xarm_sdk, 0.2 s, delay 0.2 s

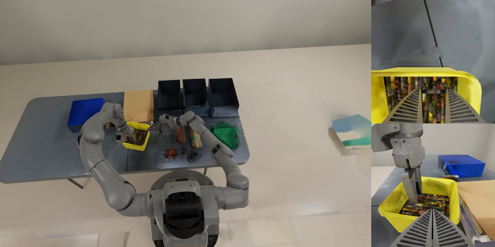R 592 211 124, 8 89 -45, 100 -9 1, 0. L 549 350 66, 6 -2 -100, 26 97 0, 43. Camera -184 -6 1325, 56 -3 -83, -7 -100 -1
right.set_servo_cartesian([592.3, 211.3, 124.3, 178.9, -63.2, 85.9])
right.set_gripper_position(0)
left.set_servo_cartesian([549.2, 349.8, 66.1, -179.8, 3.9, 165.2])
left.set_gripper_position(301)

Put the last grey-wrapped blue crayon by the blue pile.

right.set_servo_cartesian([592.1, 211.2, 124.3, 178.9, -63.2, 85.9])
left.set_servo_cartesian([550.7, 350.0, 128.8, -179.7, 3.9, 165.2])
left.set_gripper_position(251)
